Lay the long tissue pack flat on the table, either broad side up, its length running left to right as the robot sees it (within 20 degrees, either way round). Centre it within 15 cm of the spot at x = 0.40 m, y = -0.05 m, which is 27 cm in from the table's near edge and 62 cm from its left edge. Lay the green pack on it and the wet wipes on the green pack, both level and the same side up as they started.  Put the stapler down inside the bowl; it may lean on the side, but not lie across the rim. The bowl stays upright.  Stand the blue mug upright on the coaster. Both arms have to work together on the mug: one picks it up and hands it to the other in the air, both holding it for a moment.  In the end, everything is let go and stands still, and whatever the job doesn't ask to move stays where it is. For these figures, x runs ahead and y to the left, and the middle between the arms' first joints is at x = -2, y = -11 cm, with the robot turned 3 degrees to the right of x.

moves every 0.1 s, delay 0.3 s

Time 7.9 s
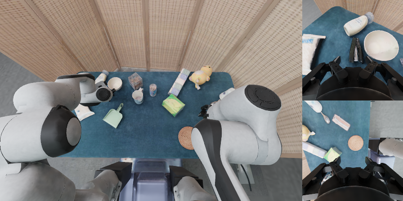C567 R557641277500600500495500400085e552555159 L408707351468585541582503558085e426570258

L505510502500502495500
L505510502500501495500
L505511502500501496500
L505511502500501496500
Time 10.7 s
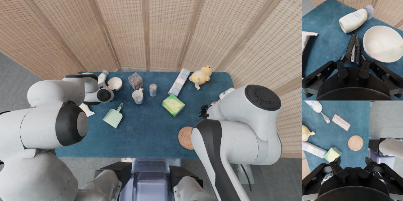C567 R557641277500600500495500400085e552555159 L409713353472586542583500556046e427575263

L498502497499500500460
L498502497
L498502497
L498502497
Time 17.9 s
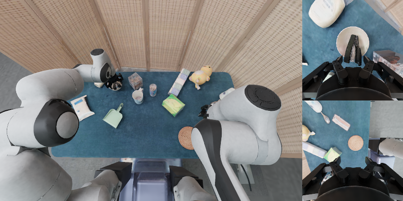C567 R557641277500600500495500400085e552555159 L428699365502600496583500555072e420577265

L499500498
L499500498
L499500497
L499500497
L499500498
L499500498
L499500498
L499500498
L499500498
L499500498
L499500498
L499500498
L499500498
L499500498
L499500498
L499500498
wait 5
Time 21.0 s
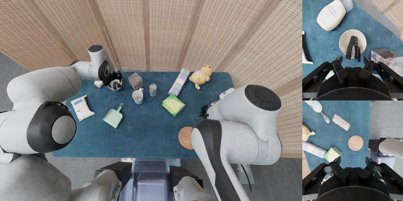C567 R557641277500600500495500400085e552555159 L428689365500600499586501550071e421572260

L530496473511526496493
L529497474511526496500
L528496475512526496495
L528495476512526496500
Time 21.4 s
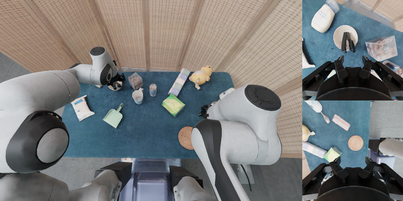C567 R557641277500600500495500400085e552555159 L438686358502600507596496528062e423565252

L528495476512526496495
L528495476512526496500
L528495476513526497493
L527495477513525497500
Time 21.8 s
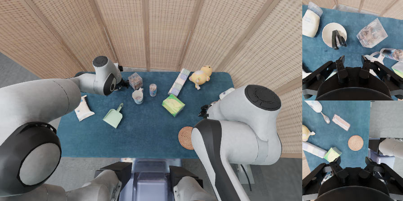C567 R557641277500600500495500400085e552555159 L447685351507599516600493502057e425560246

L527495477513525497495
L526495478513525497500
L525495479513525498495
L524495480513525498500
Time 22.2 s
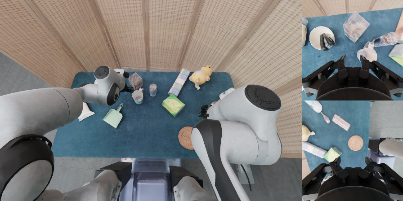C567 R557641277500600500495500400085e552555159 L456685344514596523597491476049e425557241

L516495487510518499500
L514495490509516499500
L512495493509514499500
L513494494509514498500
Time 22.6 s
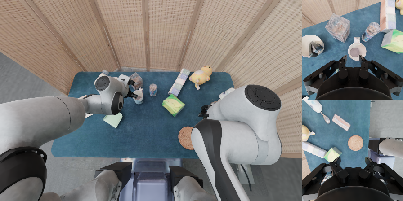C567 R557641277500600500495500400085e552555159 L465685337523593528588493453044e425556237

L511495496508511498500
L509495498507509498494
L508496500506508498494
L509496501506508498500
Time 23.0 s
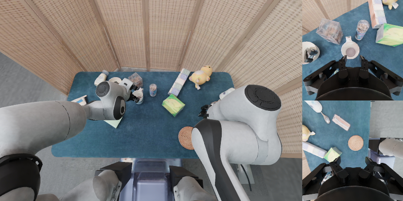C567 R557641277500600500495500400085e552555159 L469684333527592530580496441044e424555236

L509496501506507497500
L510496502506507497500
L510496502506507496500
L508496505505505496500
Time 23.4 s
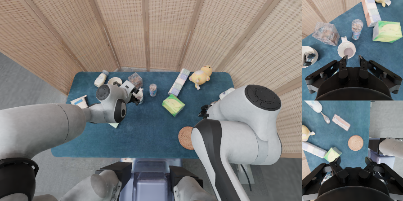C567 R557641277500600500495500400085e552555159 L471684331528591531576499435038e423555235

L505496507504503496500
L504496508503501496500
L503495509503501496500
L504495509503500496500
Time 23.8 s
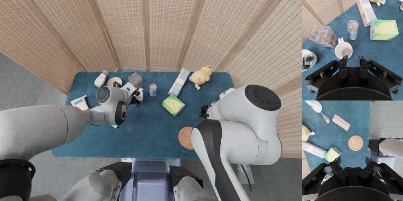C567 R557641277500600500495500400085e552555159 L472684329530590531572500431038e422555235

L504495509503500496500
L504495509503500496500
L504495509503500496500
L504495509503500496500
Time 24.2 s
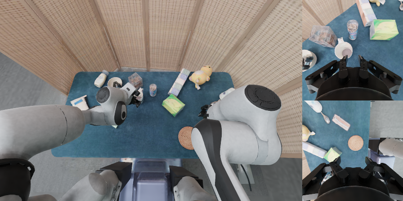C567 R557641277500600500495500400085e552555159 L472684329530590531572500430038e421555235

L504495509503500496500
L504495509503500496500
L503496507502501497500
L502498506
L502498505
L502498505
L502497504
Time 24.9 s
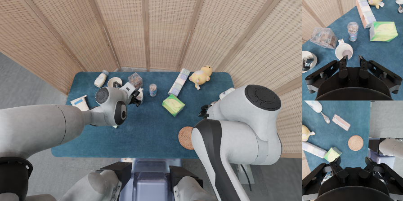C567 R557641277500600500495500400085e552555159 L473684330532589533572500430038e420555236

L502497504
L502497504
L502497504
L502497504
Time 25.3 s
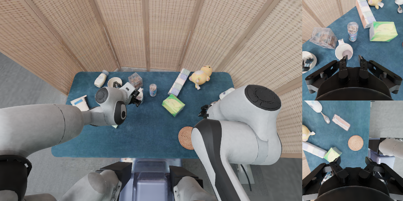C567 R557641277500600500495500400085e552555159 L473684330532589533572500430038e419555236

L502497504
L502497504
L502498504
L501499502
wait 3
L502503504
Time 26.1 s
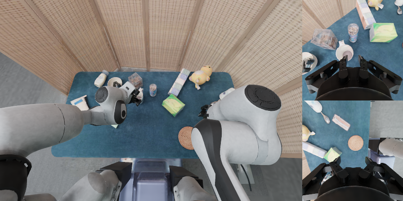C567 R557641277500600500495500400085e552555159 L473683331533588533572500430038e419556237

L503505508
L505509509
L506513509
L507516508
L507517508
L508519509
L508519510
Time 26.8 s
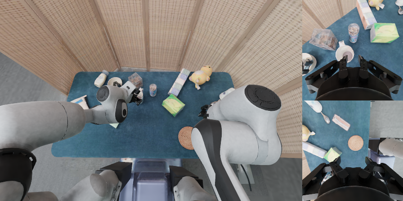C567 R557641277500600500495500400085e552555159 L474686333533588533572499430038e420557240

L508517510
L507514509
L506511509
L505509509
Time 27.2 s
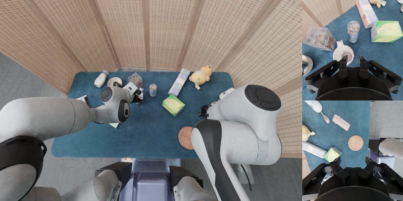C567 R557641277500600500495500400085e552555159 L476691335533589532571499430038e420560245

L505508509
L505508509
L505508508
L504506507
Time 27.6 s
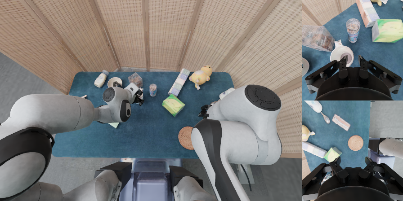C567 R557641277500600500495500400085e552555159 L477694336533589532571499430038e421562249

L503503506
L502501506
L502499506
L501499506
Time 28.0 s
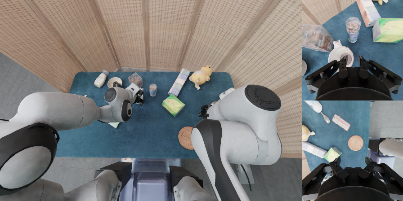C567 R557641277500600500495500400085e552555159 L478697336534589532571498430038e422564251

L502499505
L501499505
L501499504
L501499504
L501499504
L501499504
L501499504
L502499504
L502499503
L501499502
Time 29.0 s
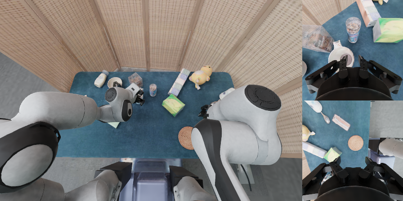C567 R557641277500600500495500400085e552555159 L478697337533589532571499429038e422564251

hold
hold
hold
hold
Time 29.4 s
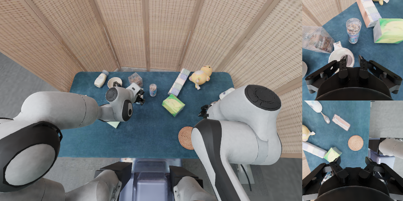C567 R557641277500600500495500400085e552555159 L479696338533589533571500430038e423564251

hold
L500500500500499500462
L500500500500499500462
L500500499500500500466
L500500499500500500476
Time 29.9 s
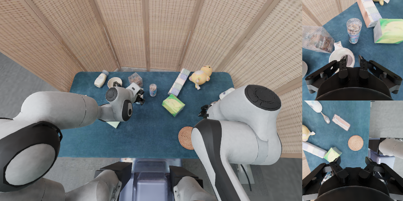C567 R557641277500600500495500400085e552555159 L478696338533588533571500430034e423564251

L500499499500500500485
L500500498500500500493
L500501498500500500493
L500501498500500500493
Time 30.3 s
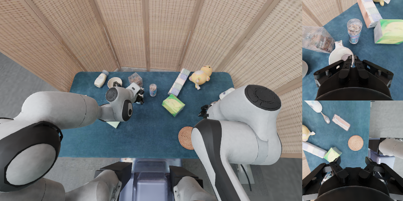C567 R557641277500600500495500400085e552555159 L478696338533588534572500430008e423564251

L500501498
L500501498
L500501498
L500501498
R495501506500498502500 L499491495
R489503512499496504500 L498481491
R482505519499494506493 L497466490
R476506526499492508493 L495453489
R479505525499493507494 L491458488
R477505528498492508495 L490457485498501503493
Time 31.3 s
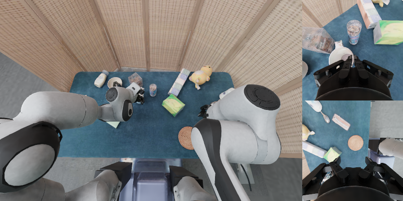C567 R556641278499600500497500400085e552555160 L479695338534588534572500430008e422564250

R475505532498491509495 L490456483497502504493
R478504529499492509495 L492464483497502504493
R476505532499491510494 L498468477497505505493
R473506535498490511494 L505473472498507505493
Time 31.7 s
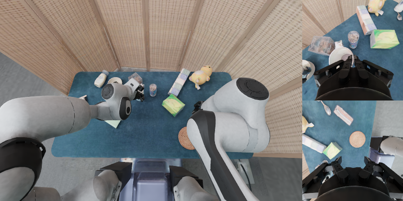C567 R550643284493600497505498400073e553552168 L481680338536586536572499431008e421558241

R479504528499493508495 L505484472497507505493
R483504524499495506500 L501493476497506506493
R481505527499493507494 L503499475497506506493
R484503521500494507494 L503502477497506505493
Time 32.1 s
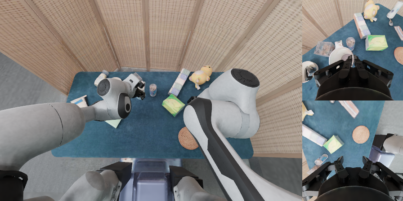C567 R543645290485599495513497401067e555549178 L484668335538585535570498429008e423553230

R479504527500493508500 L511501472497507505493
R482503525500494507500 L510504474497507505493
R477505530499492509495 L517504470497507504493
R474506534499491510495 L522504466496508503493
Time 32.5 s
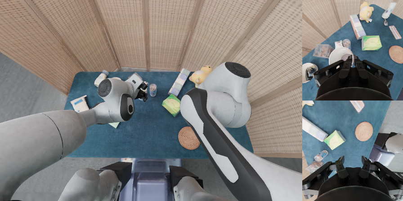C567 R539646295481598492518496402061e555548186 L488665331538586534567500426008e426551224

R476506531499492509500 L520505468496507502493
R475507533498491509494 L523505466495507502493
R473507535498490510494 L525505464495507502493
R476505530498491509495 L520506467496506502493
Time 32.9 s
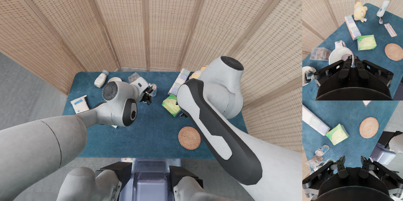C567 R534647300475596490525497403056e555548193 L494663325538586533562502422008e426550221

R476505530497491509495 L522507465496507502493
R476505529497491509495 L522509465496507502493
R479504526497492508500 L518509468496506503493
R481503524498493507500 L517511470496506503493
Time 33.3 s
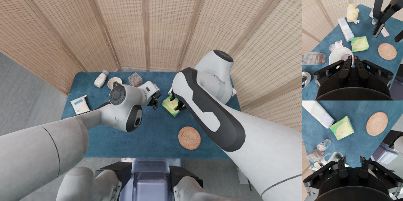C567 R527649308469594487533498405049e553548204 L504661318540586530558502418008e425550220

R484503521498494506500 L514512473496505503493
R486502518498494506500 L511513475496505503493
R487501515498495505500 L510514477496504503493
R489500513499496505500 L508514479496504503493
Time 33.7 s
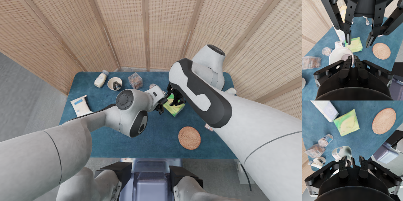C567 R521651315464592483539498408045e552550213 L513660311542586528552502415008e426549219

R489500511499496504494 L505516481496503503493
R490499510499496504494 L503518483496503503493
R490500510499496504495 L501519485496502503493
R490500510499497504500 L500521487497502503493
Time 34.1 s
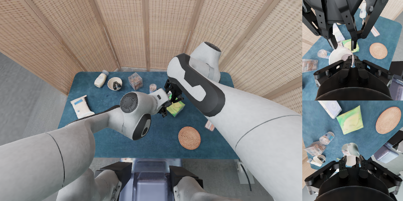C567 R519652318462590481543499410043e551551218 L517660307543586526549502413008e427549219

R490500510499497504500 L499521488498503504493
R491500509499497504500 L498520491499503504493
R492500507499498503500 L496518493499502504493
R494499505499498503500 L494516495499502504493
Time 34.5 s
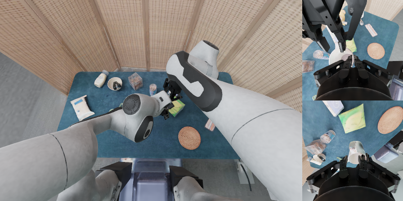C567 R517652320461590480544499410038e550552220 L519661305544587524549499413008e427549219

R495499504499498503500 L493515497500502504493
R495498503 L493514497500502504493
R495498503 L493514497500502503493
R496499503 L493514497500502503493
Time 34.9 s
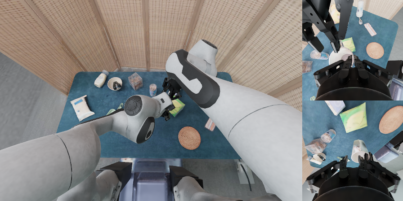C567 R516653321460589479546499411038e550553222 L520663303544587523548499412008e428549220

R496499503 L493514497500502503493
R496499503 L494514496499502504493
R496499503 L494513496499501504493
R496499503 L494513496499501504493
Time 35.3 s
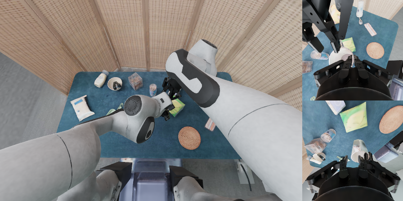C567 R516652321460589479546499411038e550553222 L520663304544587523548499412008e428549220

R497499503 L494513496499501504493
R498500503 L494513496499501504493
R499500502 L494513496499501504493
L494513496499501504493
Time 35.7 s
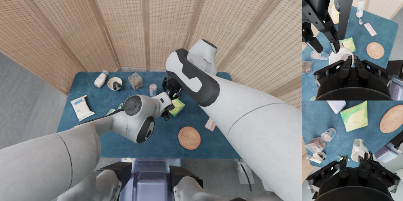C567 R515652321459588478546500411038e550553223 L520663304544587523548499412008e428549220

L494513496499501503493
L496510496499501503493
L498506497
L500502497
